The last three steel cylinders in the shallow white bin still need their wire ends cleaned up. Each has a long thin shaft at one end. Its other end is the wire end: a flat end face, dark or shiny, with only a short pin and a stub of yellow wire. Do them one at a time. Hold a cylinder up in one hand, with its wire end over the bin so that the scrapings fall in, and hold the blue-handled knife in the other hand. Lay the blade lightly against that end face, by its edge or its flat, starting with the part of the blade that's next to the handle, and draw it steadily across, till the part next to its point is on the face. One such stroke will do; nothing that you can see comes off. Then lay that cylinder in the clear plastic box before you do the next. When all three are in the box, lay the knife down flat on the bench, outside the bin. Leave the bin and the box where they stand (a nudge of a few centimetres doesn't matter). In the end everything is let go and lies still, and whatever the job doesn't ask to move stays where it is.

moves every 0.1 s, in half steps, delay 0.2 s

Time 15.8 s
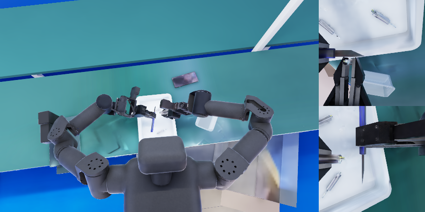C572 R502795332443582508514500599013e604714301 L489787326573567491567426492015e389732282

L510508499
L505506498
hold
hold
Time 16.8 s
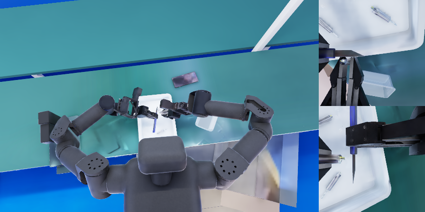C572 R502794332443582508514499599013e604714301 L492789326573567491567426493015e391733283

L511506497
L508506498
L508506498
L508506498
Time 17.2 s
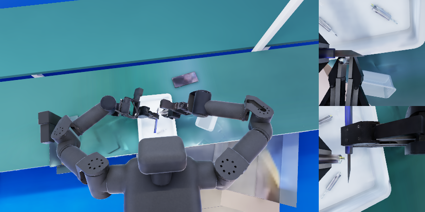C572 R502794332443582508514499599013e604714301 L494790325573567491567426493015e392734283

L507504499
L505504498
hold
hold
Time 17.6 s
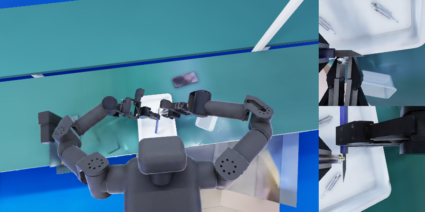C572 R502794332443582508514499599013e604714301 L495791325573567491567426493015e392735284

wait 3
L502500501
L502500496
L501500494
L500500488
L498498483
L498498483498502499490
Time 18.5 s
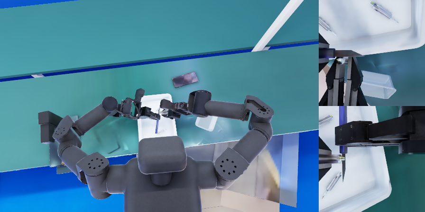C572 R502795332443582508514500599013e604714301 L495791325573567491567426493015e392735283

L498500483
L498500483498504499490
L498498483
L500498484497504501490
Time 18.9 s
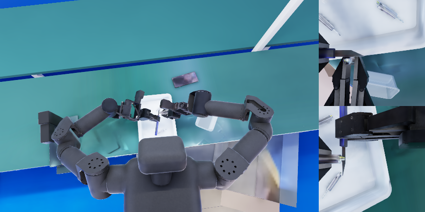C572 R502795332443582508514500599013e604714301 L495791322574567490567426493015e391735282

L499500481
L501500487
L501500487
L499500486497504501490
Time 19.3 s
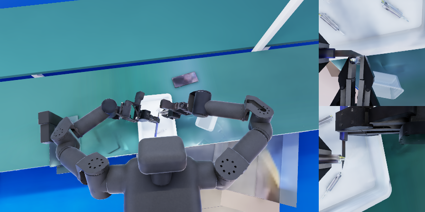C572 R502795332443582508514500599013e604714301 L495791320573567488567426492015e391735281

L499500486
L499500486
L500500484498504499490
L499500486
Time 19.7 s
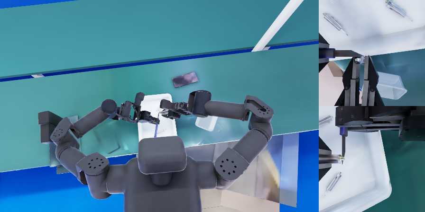C572 R502795332443582508514500599013e604714301 L494791318573567487567426492015e390734281

L500500491
L500500496
L500500496
L500500496
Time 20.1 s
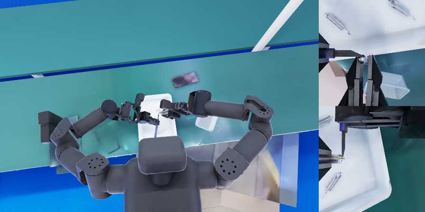C572 R502795332443582508514500599013e604714301 L494791316573567485566426492015e390734280

L500500496
L500500496
L500500496
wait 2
L491494495
L481488494
R520502502498496495490 L465484501
R541506500497494489490 L457480511
R564508503499494486490 L462482515
R576508503498492483490 L471488516
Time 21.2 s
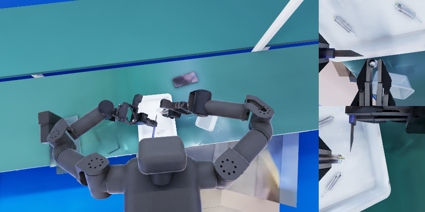C572 R504794333444583507512499599013e605713301 L490789314573567483566426492015e387732279

R581508501496492482490 L475490516
R550506500497494489490 L481494517
R552508501499494490490e517496482 L481492517
R566508500499492486490e521494478 L478492515
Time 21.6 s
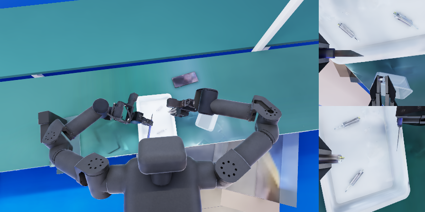C572 R516794334452588504506499600013e609708298 L484787315573567483566426492015e385729277

R580508503498494483490 L473492520
R550506500497496489490 L481494517
R553506499500496488490 L481492517502496501490
R566508500500492484490 L478492515
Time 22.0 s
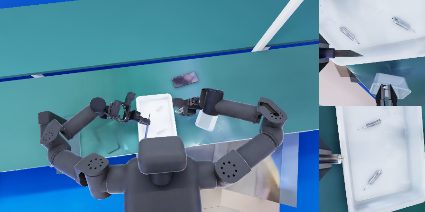C572 R528795335460592501500499600013e613706295 L481786316573566483566425492015e383728277

R581508501498492483490 L472490519
R552506501499496490490 L481494517
R555506500500496488490 L481494517
R566506500499492486490 L478492515
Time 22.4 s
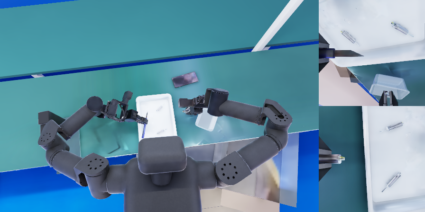C572 R540796336469595500495499600013e616703291 L477785317573567484566426492015e382726276

R580508500498492483490e519500469 L472492519
R553506499500496488490e514506478 L481494517
R549508497499498490490 L482494515
R564506499501492487490 L478492515
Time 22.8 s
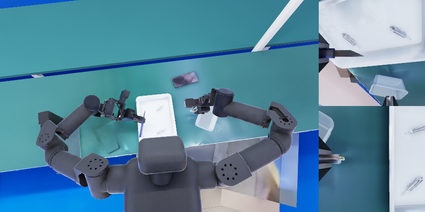C572 R552796337478598499489499599013e618702287 L473784318573566484566425492015e381725276

R581508501500492484490 L472492519502496501490
R554506498499498490490 L480494516
R550520500500498488490 L477492517
R559532501501494485490 L470488518
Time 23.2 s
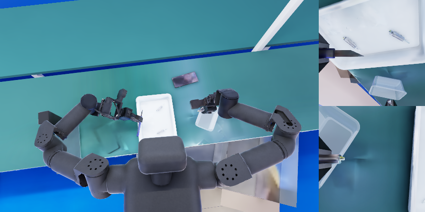C572 R563796338486599499483499599013e621701283 L470783320573567484566426493015e380724275

R550530496500496488490 L473490520
R527546492499500490490 L474492518
R516566493499500490490 L472492517
R511566488498500492490 L471492520504496502490
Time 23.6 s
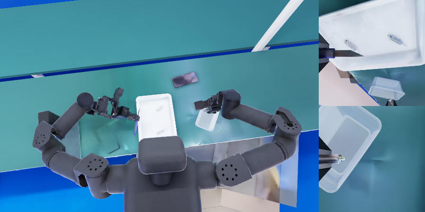C572 R571801339494600501480498598013e621702283 L465782321573566484566425493015e380722275

R511558488497502494490e489530512 L476490519
R508552490498502495490e488530509 L478492515
R505546491 L480492516
R505536491 L482494515
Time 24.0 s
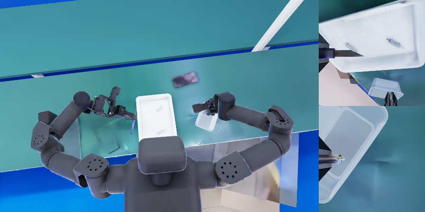C572 R573812339498600501479498598013e619706286 L461781322573567484567426493015e379721274

R506528494497502496490 L485494515
R504524493 L486494513
R506522494 L486494513
R507520492 L487496511
